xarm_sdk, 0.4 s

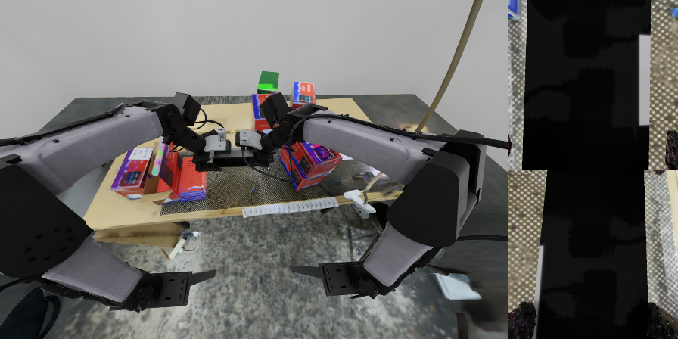R 381 9 131, 16 58 -80, 98 0 19, 69. L 385 124 123, 16 -47 -87, -98 2 -18, 93. Camera 55 15 546, 54 -4 -84, -5 -100 2
right.set_servo_cartesian([381.5, 9.3, 131.1, 166.3, -34.7, 97.7])
right.set_gripper_position(623)
left.set_servo_cartesian([385.3, 124.0, 123.3, -168.1, -27.2, -96.5])
left.set_gripper_position(844)

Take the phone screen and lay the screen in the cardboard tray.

right.set_servo_cartesian([381.2, 9.3, 130.7, 166.3, -34.7, 97.7])
right.set_gripper_position(495)
left.set_servo_cartesian([385.4, 123.9, 122.6, -168.1, -27.2, -96.4])
left.set_gripper_position(500)
